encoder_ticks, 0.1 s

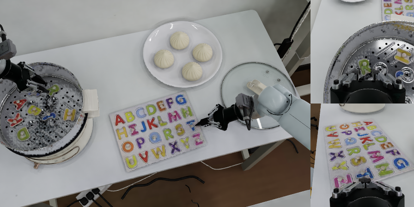R joints -30 36 -28 70 27 4 -52, 462 -220 14, 18 69 -70, 97 -24 1, 0. L joints 152 64 -83 -31 -56 -4 70, 666 254 175, 3 -39 -92, -100 -9 1, 25. Camera 118 33 1071, 40 -11 -91, -26 -96 0
1704,2455,1735,2850,2351,2091,1455,0,3775,2777,1100,1698,1406,2006,2849,25

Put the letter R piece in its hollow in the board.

1704,2456,1733,2850,2348,2087,1455,0,3773,2777,1100,1695,1405,2006,2848,25
